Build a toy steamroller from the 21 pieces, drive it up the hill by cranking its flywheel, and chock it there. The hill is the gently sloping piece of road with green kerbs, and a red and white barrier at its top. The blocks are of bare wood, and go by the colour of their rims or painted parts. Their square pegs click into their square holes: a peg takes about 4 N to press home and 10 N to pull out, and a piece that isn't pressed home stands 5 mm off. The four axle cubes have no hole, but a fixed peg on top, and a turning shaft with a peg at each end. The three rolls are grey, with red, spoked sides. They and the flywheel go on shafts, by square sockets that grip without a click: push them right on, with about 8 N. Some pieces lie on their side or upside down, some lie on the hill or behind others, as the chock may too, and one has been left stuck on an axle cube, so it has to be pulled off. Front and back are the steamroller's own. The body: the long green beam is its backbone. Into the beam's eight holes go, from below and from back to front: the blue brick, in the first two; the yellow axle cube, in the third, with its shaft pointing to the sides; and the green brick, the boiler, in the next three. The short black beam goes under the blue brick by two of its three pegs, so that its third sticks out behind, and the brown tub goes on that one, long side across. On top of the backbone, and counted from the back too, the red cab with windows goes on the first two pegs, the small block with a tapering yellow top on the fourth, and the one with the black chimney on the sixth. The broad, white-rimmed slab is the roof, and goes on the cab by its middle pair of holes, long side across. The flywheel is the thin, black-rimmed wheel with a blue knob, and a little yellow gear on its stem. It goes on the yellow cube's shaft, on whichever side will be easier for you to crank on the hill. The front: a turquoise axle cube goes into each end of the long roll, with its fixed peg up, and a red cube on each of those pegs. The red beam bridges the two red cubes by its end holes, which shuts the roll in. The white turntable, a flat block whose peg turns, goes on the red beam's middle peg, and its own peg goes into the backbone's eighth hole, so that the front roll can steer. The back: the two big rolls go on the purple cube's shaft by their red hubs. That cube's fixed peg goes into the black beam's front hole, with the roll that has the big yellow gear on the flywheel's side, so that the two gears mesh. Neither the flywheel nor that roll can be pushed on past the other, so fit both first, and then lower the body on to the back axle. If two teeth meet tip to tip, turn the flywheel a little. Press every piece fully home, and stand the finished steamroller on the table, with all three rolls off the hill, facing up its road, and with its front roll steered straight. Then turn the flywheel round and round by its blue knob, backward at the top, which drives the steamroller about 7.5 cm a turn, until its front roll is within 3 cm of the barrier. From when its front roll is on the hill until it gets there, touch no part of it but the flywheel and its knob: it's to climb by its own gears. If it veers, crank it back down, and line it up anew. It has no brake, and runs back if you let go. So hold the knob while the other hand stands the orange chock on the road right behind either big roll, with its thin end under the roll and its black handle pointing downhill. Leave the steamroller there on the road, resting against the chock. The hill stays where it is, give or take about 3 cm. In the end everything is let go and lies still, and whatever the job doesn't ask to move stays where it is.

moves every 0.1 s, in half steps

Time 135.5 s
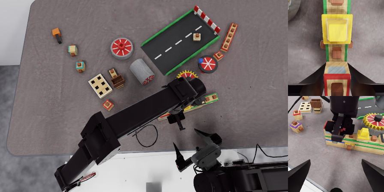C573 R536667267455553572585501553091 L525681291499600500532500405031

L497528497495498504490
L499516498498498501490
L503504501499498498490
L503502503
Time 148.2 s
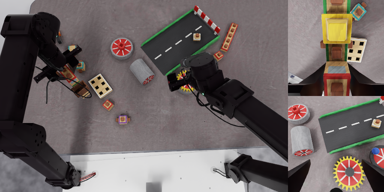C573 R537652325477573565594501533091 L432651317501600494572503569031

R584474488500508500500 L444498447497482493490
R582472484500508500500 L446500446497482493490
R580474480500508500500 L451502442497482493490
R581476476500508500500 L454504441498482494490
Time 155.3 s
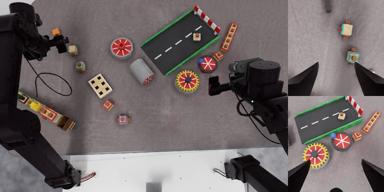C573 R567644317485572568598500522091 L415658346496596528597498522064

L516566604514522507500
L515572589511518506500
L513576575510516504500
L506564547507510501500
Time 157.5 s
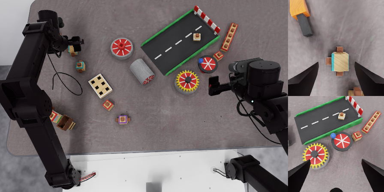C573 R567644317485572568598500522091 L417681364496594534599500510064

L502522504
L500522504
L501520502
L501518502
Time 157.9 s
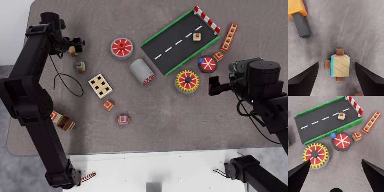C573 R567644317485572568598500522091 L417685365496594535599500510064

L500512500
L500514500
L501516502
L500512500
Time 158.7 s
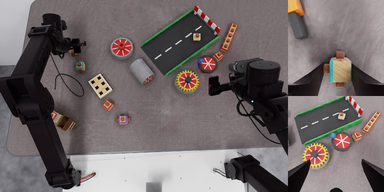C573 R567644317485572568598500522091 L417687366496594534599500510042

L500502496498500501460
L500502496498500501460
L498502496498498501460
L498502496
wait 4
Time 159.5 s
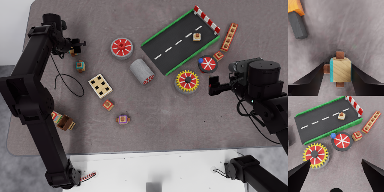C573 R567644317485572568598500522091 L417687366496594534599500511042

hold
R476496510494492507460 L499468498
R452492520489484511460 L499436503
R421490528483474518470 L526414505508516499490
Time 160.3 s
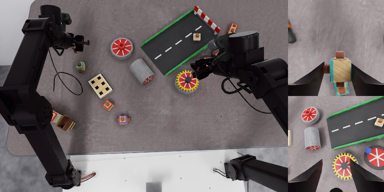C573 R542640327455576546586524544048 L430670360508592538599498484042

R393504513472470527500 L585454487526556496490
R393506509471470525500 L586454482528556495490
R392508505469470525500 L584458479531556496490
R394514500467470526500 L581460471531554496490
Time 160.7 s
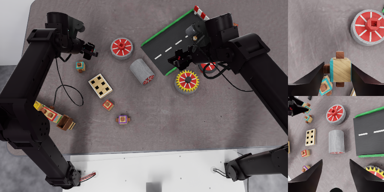C573 R522640330436573524571545554048 L445666353523587543588500453042

R395518495467470524500 L582460467533554495490
R397520490465472525500 L580460463535554495490
R398522488465472525500 L579462459535556496490
R397526481462472524500 L574464455537554496490
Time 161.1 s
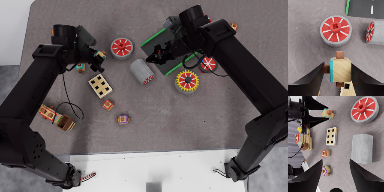C573 R503643330423564498553565554048 L458662343539580546569508428042

R400530476462472524500 L572466449537554496490
R408532470465476521500 L569466446537552496490
R416534469468480517500 L567468442539552495490
R433532473479488511500 L559470444538548493490
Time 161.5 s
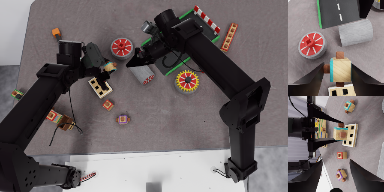C573 R486649326418552476537580547048 L469660331554571545544521413042

R449532475487494505500 L552472447536544494490
R471520486494498502500 L540474460530534494490
R488512496 L534476471526528494490
R498510501 L521478487517516495490
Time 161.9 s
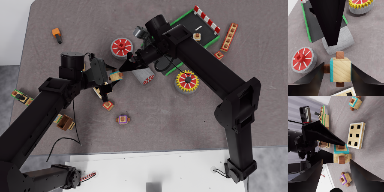C573 R481651324418550473535582546048 L475659322563564543528532410043

R499512498 L514480498511510495490
R499512498 L510480504509506496490
R497510499 L509482505509504496490
R497506499 L509482505507504495490
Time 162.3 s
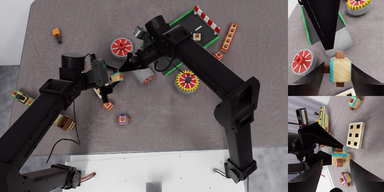C573 R480652324418550473535582545048 L475659322564564543527534410043

R499504498 L506482504507504495490
L505484502505504496490
L503488503
L502494504
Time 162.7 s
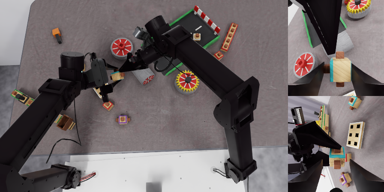C573 R480652324418550472535582545048 L476657322566562543526536410043

hold
hold
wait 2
R489510494499498498500
R480516489498498496500
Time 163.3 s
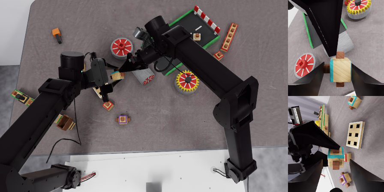C573 R480653323418550472535583544048 L476657323566561543525536410043

R481516490
R481512495
R483510500
R486512503
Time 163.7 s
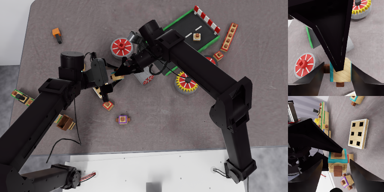C573 R476655321419550470535583543048 L476657323566561543525536410043

R493508503
R493508503
R489508500
R486510502
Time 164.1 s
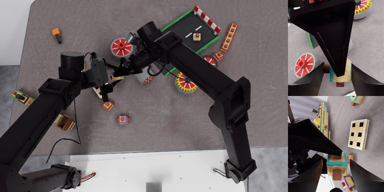C573 R475656321419550470535583543048 L476657323566561543525536410043

R488510503
R493508503
R497504503
R498502505504502498460
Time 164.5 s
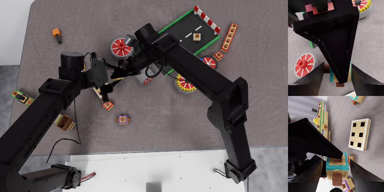C573 R473657320419550470535583543041 L476657323566561543525536410043

R499500507504502498460
R499500507504502498467
R500498504502500499470
R500500504502500499470
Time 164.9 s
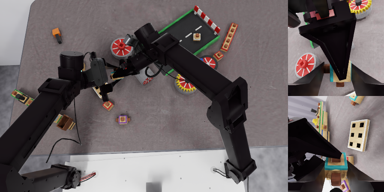C573 R473657320419551470536583543031 L476657323566561544526536410043

R501500502502500499470
hold
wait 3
L501502497500500500514
L501502497500500500514
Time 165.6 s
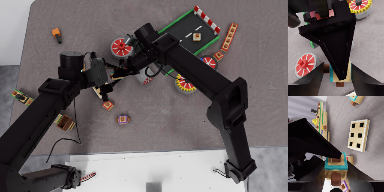C573 R473658320419551471536582544031 L476657323566561543525536410048

L499500498500500500512
R499496498
R499496498
hold
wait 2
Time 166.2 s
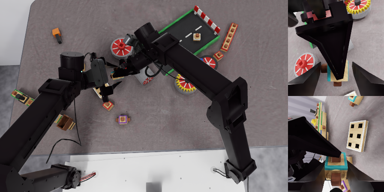C573 R473658321419552471537582544031 L476657322566561543525536410055

hold
hold
hold
hold
R522490511507506497490 L480480489
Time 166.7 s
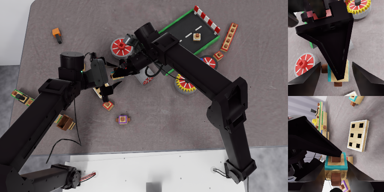C573 R473658320419552471537582544031 L476656322566561543526536410055

R543480521515512494490 L460462475
R568466535526520489490 L471462492503522512500
R583458540533524486490 L495474515505544524500
R590464537532526483490 L518500527507556527500
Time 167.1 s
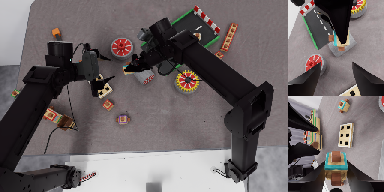C573 R487652325421560488547573549031 L472648325567565537509542410055

R593468533532526483490 L529518529508560525500
R597472527531526481490 L538532530508562520535
R600472522531526481490 L541536527508564519535
R602476517530526479490 L542540519508564514522
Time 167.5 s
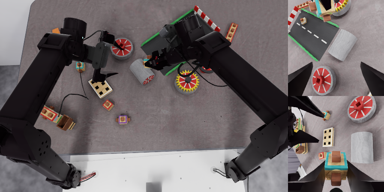C573 R505646328428568511563558552031 L478653334568572516470547417087

R603478514530526479490 L542546513507564512505
R604482507530526477490 L541554505507564508500
R605482505528526478490 L540560499506564504500
R607484498527526476490 L540566492503552501500
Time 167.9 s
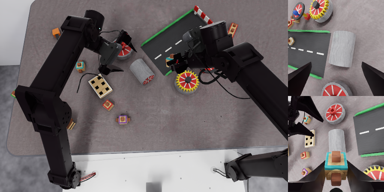C573 R525643328441574532577541549031 L486662338566575496439550438089

R608488495527528476490 L540572486500542500500
R606492489525528477490 L533562486498524501500
R607492487524528475490 L527554487497510499500
R605494483524528475490 L514532492
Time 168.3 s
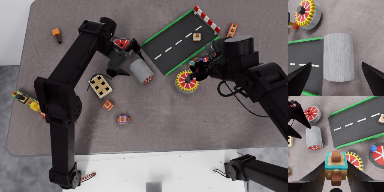C573 R545643324459576550589522540031 L492672337565575488431551449089

R606496479523528476490 L504516494
R596500476521528476490 L500506494
R588500477519526477490 L501506491494500500500
R569500483516520481490 L499504492494500500500
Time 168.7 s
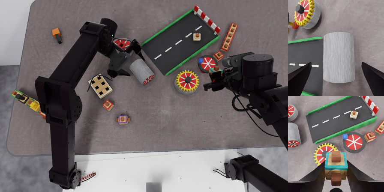C573 R561644318477575562596507528031 L492673338565575488431552449089

R556498488514518486490 L499506492494500500500
R531494496510510492490 L500506494
R516490502507506495490 L500506496
R507490506506504498490 L500504496
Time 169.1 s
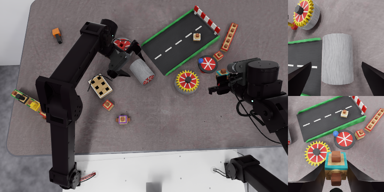C573 R566645317483574565597502524031 L492674337565574486431551448089

R506490504506504498490 L499500498
R506492504504504498490
R506492504504504498490
R504494505
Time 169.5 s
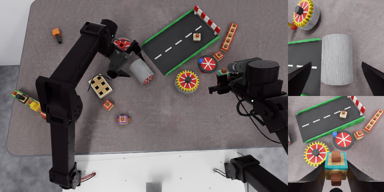C573 R566644317484573566597501523031 L492674337565574486431551448089

R503496503
R501496502
hold
hold
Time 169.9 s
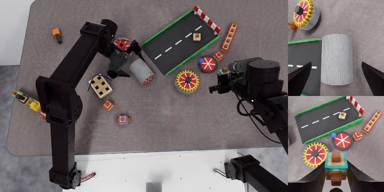C573 R567644317484573567597500522031 L492674337565574486431551448089

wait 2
L511514500
L519526499
L521528498
L519524499
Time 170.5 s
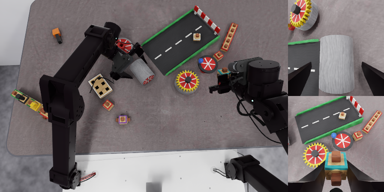C573 R567644317484573567597500522031 L495677336565574486431550448089

L514520503
L513518501
L511516500
L511516500
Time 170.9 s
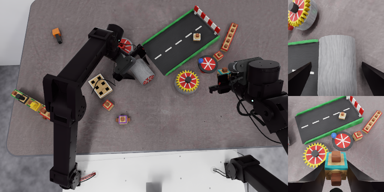C573 R567644317484573567597500522031 L497680336566574486431551448089

L507512501
L509512501
L509512501
L508510499
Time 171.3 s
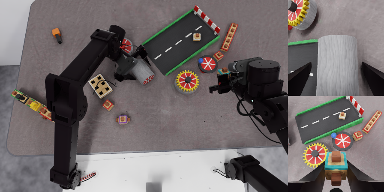C573 R567644317484573567597500522031 L498682336566574486431551448089

L504508498
L500504500
L501502502501500502460
L500502500501500502460
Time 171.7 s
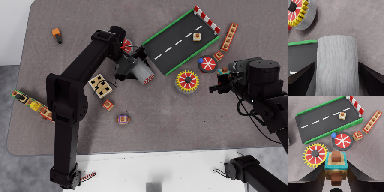C573 R567644317484573567597500522031 L499682336566574486431551448072

L500504500501500502460
L500502500501500502460
L500502500501500502460
L500502500501500502460
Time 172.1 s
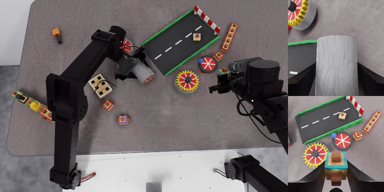C573 R567644317484573567597500522031 L499682336566574486431551448068

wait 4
R482508492494490502490 L501470502
R464516485488480507490 L500438504
R439524473479466511490 L500408483488490496490
R425528464476456514490 L499398461474478493490
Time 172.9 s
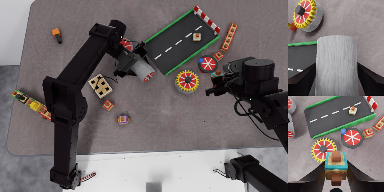C573 R560647315474577558594507534031 L498673335564576486432547444068

R422526456474454515490 L501406444461470490490
R423522449473454518490 L503416434454464488490
R426516446472454520490 L502428430451462490490
R427512441472454520490 L502432430451462490490
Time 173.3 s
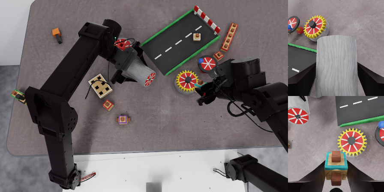C573 R546651306452581534580524555031 L497660323568571482447530421068

R427504437470456523490 L502436430450464488490
R431498435471456525490 L501440428448464489490
R434492432471458529490 L500442426448464489490
R437488430469460530490 L500444425446464490490
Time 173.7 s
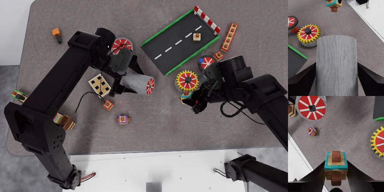C573 R534650296436576505559545567031 L496652309573564477468503405068

R439478430468460532490 L498448425446466490490
R441472429467462535490 L498452425447466491490
R444464430466466538490 L495454424447468491490
R447458433464468538490 L496454426447470491490
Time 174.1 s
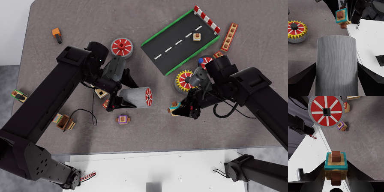C573 R523646284424561476533568566031 L494646294578556473488471405068

R453452442466472538490 L496460426447470491490
R460452449467476535490 L493464425445470492490
R470456463473484530490 L495466429449474492490
R477464470477488524490 L496470437454478493490
